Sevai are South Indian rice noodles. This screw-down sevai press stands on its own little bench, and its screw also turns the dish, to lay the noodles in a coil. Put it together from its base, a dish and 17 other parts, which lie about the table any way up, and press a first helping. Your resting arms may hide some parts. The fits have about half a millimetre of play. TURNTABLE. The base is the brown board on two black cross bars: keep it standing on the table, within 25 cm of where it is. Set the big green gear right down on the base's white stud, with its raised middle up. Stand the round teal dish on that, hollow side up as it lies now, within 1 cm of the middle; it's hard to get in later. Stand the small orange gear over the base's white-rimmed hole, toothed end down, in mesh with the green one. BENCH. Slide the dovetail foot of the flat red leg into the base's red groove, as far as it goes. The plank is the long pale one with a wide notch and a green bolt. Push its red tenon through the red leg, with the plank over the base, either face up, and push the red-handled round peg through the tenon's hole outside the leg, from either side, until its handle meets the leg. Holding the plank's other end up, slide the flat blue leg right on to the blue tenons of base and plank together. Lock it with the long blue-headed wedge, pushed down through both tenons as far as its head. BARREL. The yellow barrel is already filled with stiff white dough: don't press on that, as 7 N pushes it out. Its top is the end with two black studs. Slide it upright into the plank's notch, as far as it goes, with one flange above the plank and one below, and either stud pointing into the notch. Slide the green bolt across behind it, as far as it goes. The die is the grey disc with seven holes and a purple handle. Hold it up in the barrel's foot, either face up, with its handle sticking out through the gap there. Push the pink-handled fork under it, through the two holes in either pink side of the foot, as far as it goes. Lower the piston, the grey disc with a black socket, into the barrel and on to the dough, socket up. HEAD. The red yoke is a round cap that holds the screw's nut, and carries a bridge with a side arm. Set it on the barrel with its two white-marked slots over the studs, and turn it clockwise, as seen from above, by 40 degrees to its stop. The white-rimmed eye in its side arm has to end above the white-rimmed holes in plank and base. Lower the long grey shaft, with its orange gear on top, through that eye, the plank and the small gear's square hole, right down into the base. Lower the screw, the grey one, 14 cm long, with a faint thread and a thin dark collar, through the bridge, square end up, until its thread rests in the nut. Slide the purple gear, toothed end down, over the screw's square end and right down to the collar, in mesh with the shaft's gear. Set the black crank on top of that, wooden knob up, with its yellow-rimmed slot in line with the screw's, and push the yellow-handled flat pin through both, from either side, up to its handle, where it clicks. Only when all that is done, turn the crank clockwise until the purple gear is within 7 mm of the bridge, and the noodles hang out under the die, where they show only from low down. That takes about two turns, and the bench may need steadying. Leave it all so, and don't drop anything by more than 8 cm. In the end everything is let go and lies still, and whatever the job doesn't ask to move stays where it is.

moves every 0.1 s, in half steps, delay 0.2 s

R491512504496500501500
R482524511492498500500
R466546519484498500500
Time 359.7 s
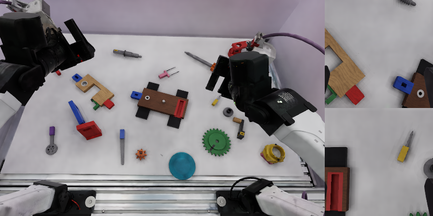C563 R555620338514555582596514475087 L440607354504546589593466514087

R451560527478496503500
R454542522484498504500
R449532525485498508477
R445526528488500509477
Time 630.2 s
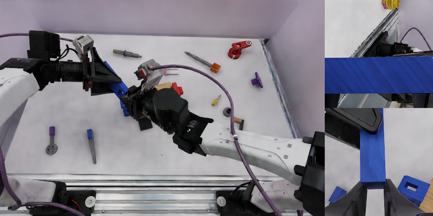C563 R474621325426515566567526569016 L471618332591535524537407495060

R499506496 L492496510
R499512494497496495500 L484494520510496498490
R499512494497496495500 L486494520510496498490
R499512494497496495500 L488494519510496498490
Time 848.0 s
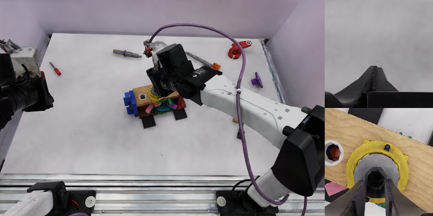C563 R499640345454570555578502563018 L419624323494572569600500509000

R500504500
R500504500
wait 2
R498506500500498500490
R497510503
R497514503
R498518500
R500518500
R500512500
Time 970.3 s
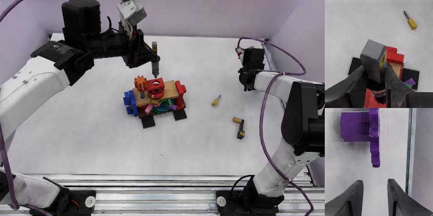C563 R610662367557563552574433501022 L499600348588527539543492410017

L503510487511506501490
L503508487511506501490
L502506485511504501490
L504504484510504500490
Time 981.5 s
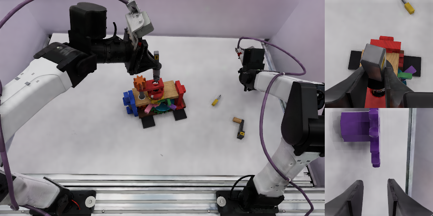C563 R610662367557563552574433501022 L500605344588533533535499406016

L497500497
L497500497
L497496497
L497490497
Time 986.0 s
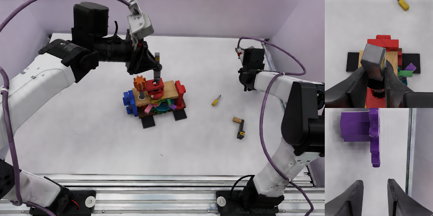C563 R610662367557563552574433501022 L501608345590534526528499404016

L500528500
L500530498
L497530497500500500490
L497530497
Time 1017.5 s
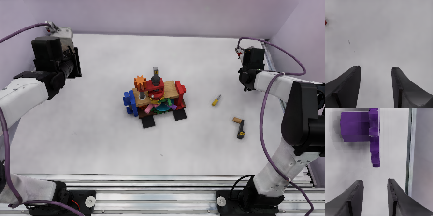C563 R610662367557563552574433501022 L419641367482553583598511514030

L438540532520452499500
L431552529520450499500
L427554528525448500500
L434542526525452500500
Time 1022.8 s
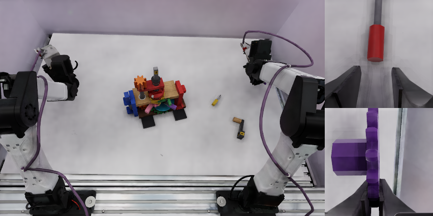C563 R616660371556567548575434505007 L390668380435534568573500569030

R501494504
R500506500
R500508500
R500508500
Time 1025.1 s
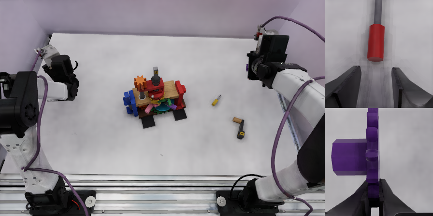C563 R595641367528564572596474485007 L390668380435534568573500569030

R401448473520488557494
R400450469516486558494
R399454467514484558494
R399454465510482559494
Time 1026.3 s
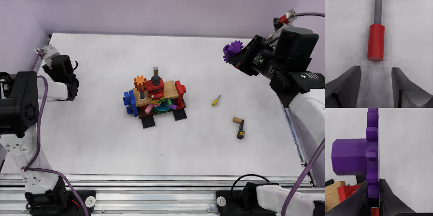C563 R559613357474543586585552500007 L390668380435534568573500569030

R397438468504468557494
R399438467504466557494
R401440465501466555494
R400448463499464554494
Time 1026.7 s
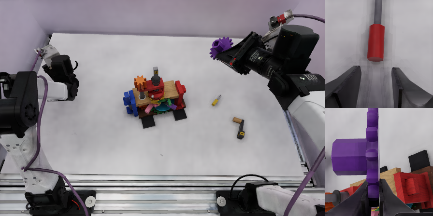C563 R546605354455535582569572507007 L390668380435534568573500569030

R400450463496462552494
R402458462496460550494
R405466464493458547494
R405482466488456544494
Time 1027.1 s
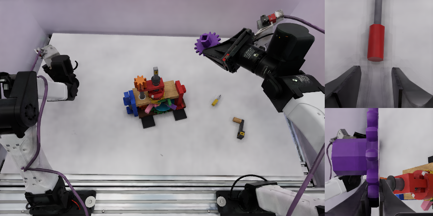C563 R534597350438523575547587513007 L390668380435534568573500569030

R405494466486454543494
R405504464483454539494
R406510461482454537494
R412516462483456533494
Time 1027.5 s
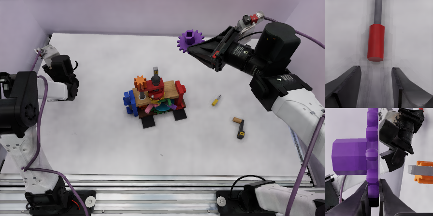C563 R520593347422512562525596514007 L390668380435534568573500569030

R419522462487456530494
R430532466490462525494
R439536470493466520494
R454532472497472513494
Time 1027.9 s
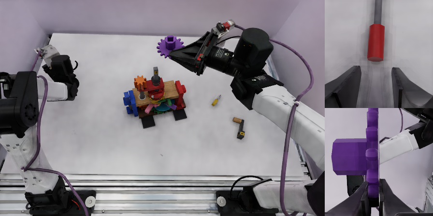C563 R508596343411504546508600506007 L390668380435534568573500569030

R470532477498480509494
R483532480501486504494
R489536482500488502494
R490540484498490500494
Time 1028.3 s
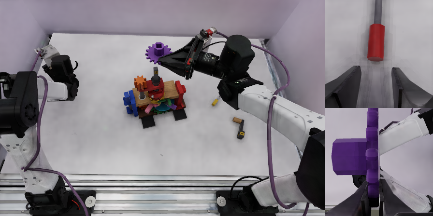C563 R501599342407500537500600502007 L390668380435534568573500569030

R488542484498490499494
R490542484498492499494
R488542484498492499494
R490542484498492499494
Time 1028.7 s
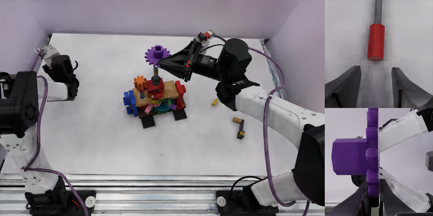C563 R501602341406499535499600500007 L390668380435534568573500569030

R490538486498492499494
R492532485500492498494
R492526485501492498494
R494524485501492498494
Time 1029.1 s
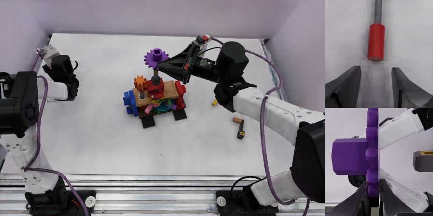C563 R500605341406500535500600498007 L390668380435534568573500569030

R494524485501492498494
R494524485501492498494
R493522487501494498494
R496516491
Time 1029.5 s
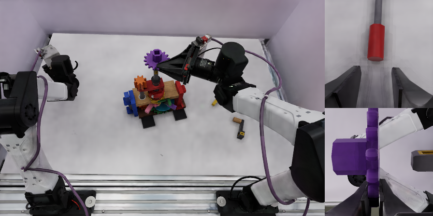C563 R500605341406500534500600498007 L390668380435534568573500569030

R497506495
hold
hold
hold
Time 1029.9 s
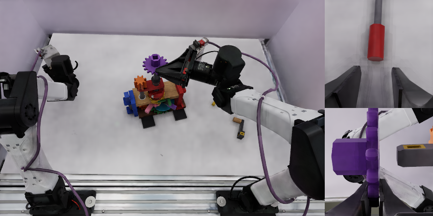C563 R499608339405501531500600498007 L390668380435534568573500569030

hold
hold
R500502500
R500506500501498498494
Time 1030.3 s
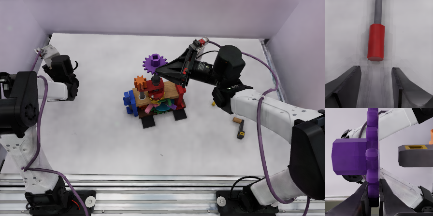C563 R499608339405501531501600499007 L390668380435534568573500569030

R500510502
R500514502
R500516502
R502518501
R502518501
R502518501
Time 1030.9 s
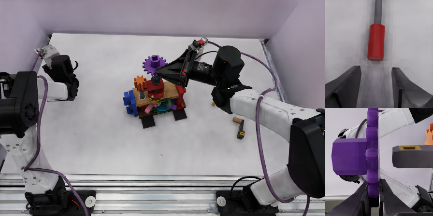C563 R499609339405501531502600500007 L390668380435534568573500569030

R502516501
R502514501502500501494
R502514501
R502516501500500502494
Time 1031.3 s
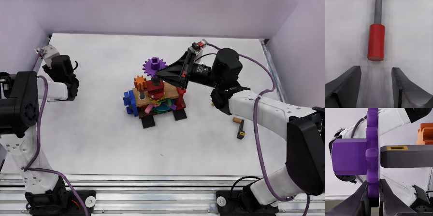C563 R499612339405502531502600500007 L390668380435534568573500569030

R503520503
R502522501496500499494
R502518501
R502512501
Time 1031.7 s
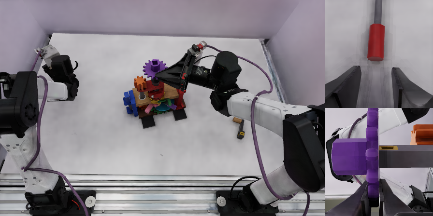C563 R499614339405501531501600501007 L390668380435534568573500569030

R502506501
R502506501
R502506501
R502506501
R502504501
R502504501
hold
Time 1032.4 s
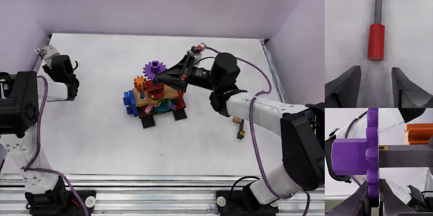C563 R499615339405501531502600500007 L390668380435534568573500569030

hold
R501498504500506500494
R499496506500512502494
R498496509500514502494
R500490508501518504494
R498484507503518505494
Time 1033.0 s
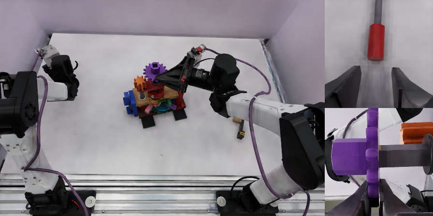C563 R499617339405502531502600499007 L390668380435534568573500569030

R497480505503520505494
R497472505503520505494
R497470505503520505494
R499464502506520507494
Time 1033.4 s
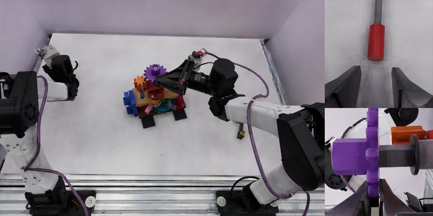C563 R499619339407503537502600498007 L390668380435534568573500569030

R498462500508518508494
R498466499508516508494
R497472497508512508494
R500482498508508508494
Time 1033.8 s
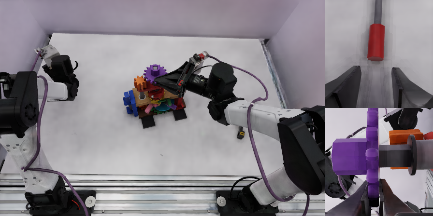C563 R499620339409503542502600498007 L390668380435534568573500569030

R500492498508506506494
R498500499506506507494
R499508502505504505494
R497510503503504503494
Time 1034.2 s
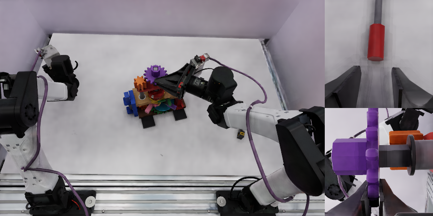C563 R499620339411500545500600500007 L390668380435534568573500569030

R497512505
R497508503499504502494
R497508503
R497510503
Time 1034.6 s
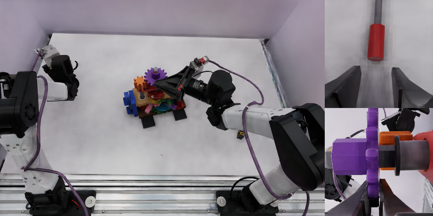C563 R499623339411499545500600501007 L390668380435534568573500569030

R497512503496504501494
R497508503
R497502503
R497500503
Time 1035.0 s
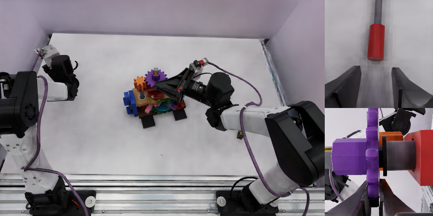C563 R499625339411500545500600500007 L390668380435534568573500569030

R497500503499502502514
R497500503499502502507
R497498503499502502505
R496496501
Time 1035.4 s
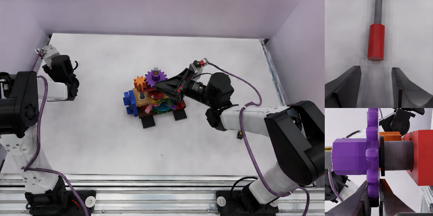C563 R499626339411500545500600500012 L390668380435534568573500569030

R499496502
R499496504
R501498504
R501498504
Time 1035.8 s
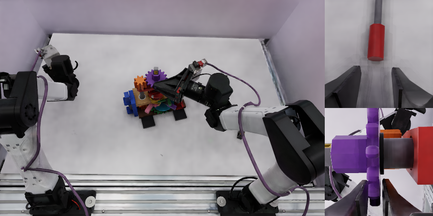C563 R498626339411499545499600499013 L390668380435534568573500569030

hold
hold
hold
hold
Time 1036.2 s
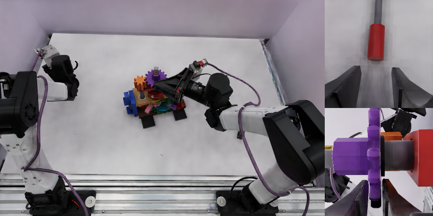C563 R498625339411499546499600499013 L390668380435534568573500569030

hold
R500500500500500500506
R500500500500500500506
R515500492500500500505
R531502484
R549502473
R560490469
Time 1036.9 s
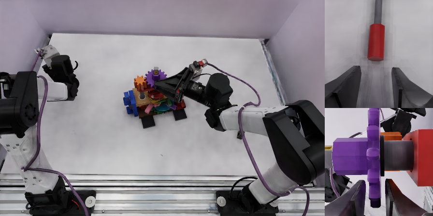C563 R498626339411500546499600499018 L390668380435534568573500569030

R569486464501504496500
R569484460501506489500
R573486455499510480505
R579494454495516470505
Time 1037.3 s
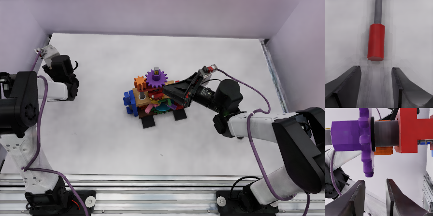C563 R507627336413501550500600497019 L390668380435534568573500569030

R561510464493512473500
R566534465486514466500
R570554468478518460500
R564560474475516465500
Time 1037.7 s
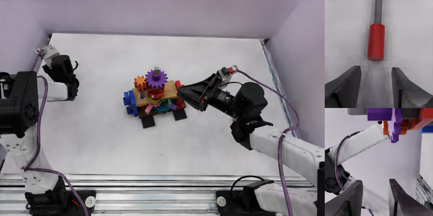C563 R518620330418505556507600502023 L390668380435534568573500569030

R570552466478518460500
R573556463475518457500
R585562462471520449500
R589550461473520447500
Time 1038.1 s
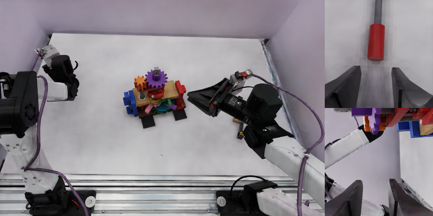C563 R527623326425520563521598494023 L390668380435534568573500569030

R585544462472516445500
R585546459470512444500
R584552457464508445500
R584552455462506446500
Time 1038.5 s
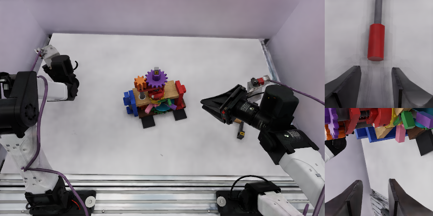C563 R539627323439541568540590482023 L390668380435534568573500569030

R580550458462502447500
R576552459460498448500
R575554461459494450500
R575550463457492451500
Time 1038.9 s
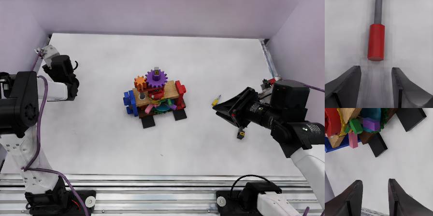C563 R550633320455563564558574467023 L390668380435534568573500569030

R574546467457488453500
R573544472456486455500
R574544474455484460500
R574544475454482462500
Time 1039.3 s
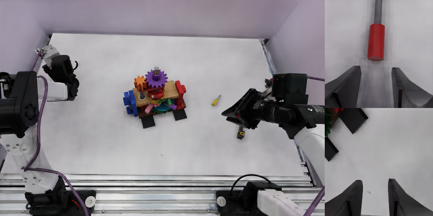C563 R560640318471582550573553457023 L390668380435534568573500569030

R575542479452480464500
R574538482451478469500
R575538486450476471500
R577540487449474476500
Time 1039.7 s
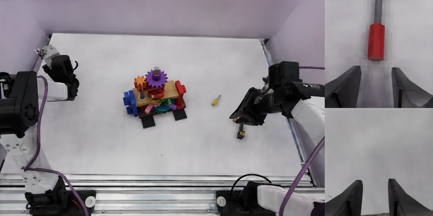C563 R570648319483594530583530453023 L390668380435534568573500569030

R555524482461478483500
R549522482464480488500
R543514481469482491500
R543514489469484491500
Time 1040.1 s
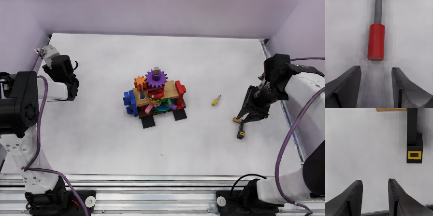C563 R580655322492599511590512457023 L390668380435534568573500569030

R538514487471486493500
R526514479476490496500
R514510474481492498500
R510508473485496499500
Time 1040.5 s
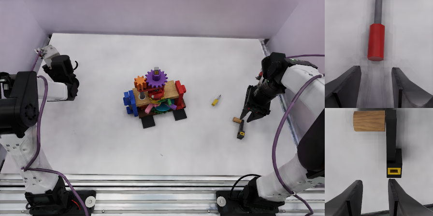C563 R585660324496600501592504462023 L390668380435534568573500569030

R506510474488496501500
R506512474488498501500
R505518472488498501500
R505522470486498501500
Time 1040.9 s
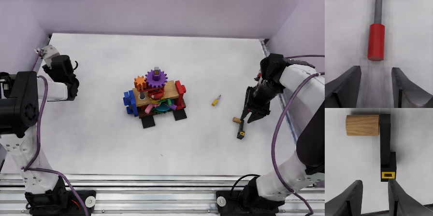C563 R586661323497600499593502464023 L390668380435534568573500569030

R505518470486498501500
R503512472486500501500
R504506474488500501500
R503504472488500501500
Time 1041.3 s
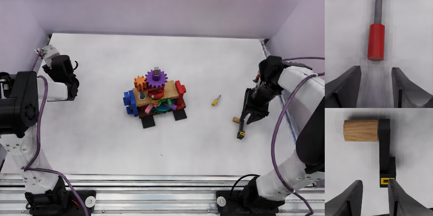C563 R586663323497600499593502464023 L390668380435534568573500569030

R503502472488500503500
R503502470486500503500
R503502472488500503500
R501502477490498502500
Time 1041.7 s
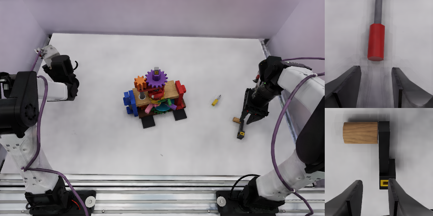C563 R586664323498600499593502464023 L390668380435534568573500569030

R497500480492498502500
R497498486494498501500
R499498494
hold
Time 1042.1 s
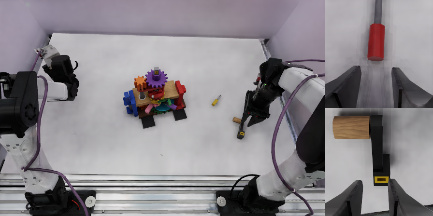C563 R587664321497600495593501464023 L390668380435534568573500569030

hold
R499500504
R499500504
R499500504
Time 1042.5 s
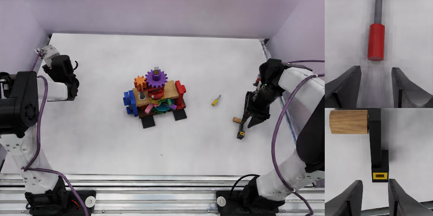C563 R586664320497600493594501465023 L390668380435534568573500569030

R499498504
R499498504
R499498504
R499498504
R499498504
R500510502
R500520500
R500532498
R499540494
R499540496
R500530502
R499526506
R499524506
